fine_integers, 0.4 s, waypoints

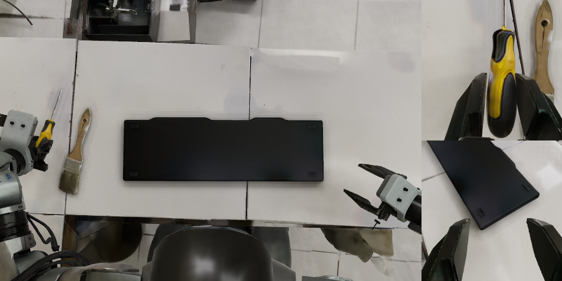R 161 -260 113, 41 71 -58, 86 -51 -1, 50. L 216 371 60, 43 -10 -90, -23 -97 0, 25. Camera 164 13 878, 8 1 -100, 4 -100 -1
16096,-26017,11345,-21203,-12094,-10924,5038,21604,37137,5999,29899,-3463,6888,2509

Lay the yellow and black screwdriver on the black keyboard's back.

16083,-26011,11326,-21202,-12094,-10923,4992,21492,25809,7777,27344,-9671,6615,0
